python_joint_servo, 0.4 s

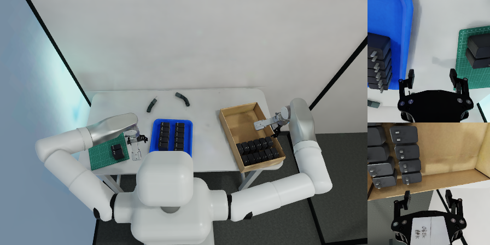R joints 117 73 -122 -72 7 -17 71, 454 -517 168, 21 2 -98, 95 24 21, 68. L joints -116 49 126 -110 9 -20 -65, 398 215 113, 15 3 -99, -20 98 0, 69. Camera -164 -40 1218, 53 0 -85, 0 -100 0
right.servo_j([2.039, 1.269, -2.135, -1.259, 0.116, -0.292, 1.247])
right.gripper.move(0.068)
left.servo_j([-2.022, 0.851, 2.198, -1.925, 0.159, -0.348, -1.136])
left.gripper.move(0.069)

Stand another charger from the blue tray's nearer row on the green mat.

right.gripper.move(0.070)
left.servo_j([-2.006, 0.641, 2.183, -1.892, 0.100, -0.269, -1.090])
